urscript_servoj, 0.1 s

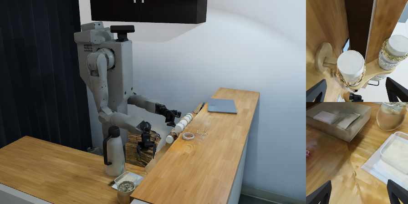R joints 0 6 -23 99 -15 -26 -47, 506 -531 96, 37 -80 -48, -91 -42 -1, 74. L joints -4 11 -27 -101 103 9 -11, 550 -58 136, 78 -61 -15, 17 -2 99, 78. Torso joints -65. Base. Head -60 42. Camera 1038 -1832 960, -33 88 -34, 93 36 0
servoj([0.0057, 0.1079, -0.4087, 1.7259, -0.2688, -0.4623, -0.8206]) # right
rq_move(46) # right
servoj([-0.0756, 0.1840, -0.4666, -1.7615, 1.7919, 0.1615, -0.1963]) # left
rq_move(34) # left
set_torso([-0.065])
set_base([0.000, 0.000, 0.0000])
set_head([-1.0426, 0.7277])

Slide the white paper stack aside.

servoj([0.0075, 0.1106, -0.4028, 1.7314, -0.2656, -0.4635, -0.8230]) # right
rq_move(42) # right
rq_move(29) # left
set_base([0.000, 0.000, 0.0005])
